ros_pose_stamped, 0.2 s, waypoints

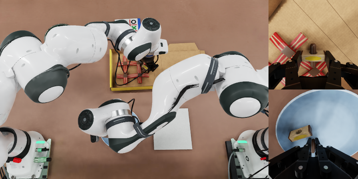R 67 81 19, 5 -30 -95, 99 16 0, 12. L 406 -32 34, -1 2 -100, -67 -74 -1, 52. Camera -108 16 1032, 36 1 -93, 0 -100 -1
right_pose: {position: {x: 0.0672, y: 0.0809, z: 0.0190}, orientation: {x: 0.642, y: 0.751, z: -0.100, w: 0.119}}
right_gripper: {position: 0.0119}
left_pose: {position: {x: 0.4063, y: -0.0321, z: 0.0339}, orientation: {x: -0.933, y: 0.361, z: 0.010, w: 0.008}}
left_gripper: {position: 0.0518}

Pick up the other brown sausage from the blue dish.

right_pose: {position: {x: 0.0672, y: 0.0810, z: 0.0190}, orientation: {x: 0.641, y: 0.752, z: -0.100, w: 0.119}}
right_gripper: {position: 0.0000}
left_pose: {position: {x: 0.4089, y: -0.0368, z: 0.0328}, orientation: {x: -0.933, y: 0.361, z: 0.003, w: 0.002}}
left_gripper: {position: 0.0117}
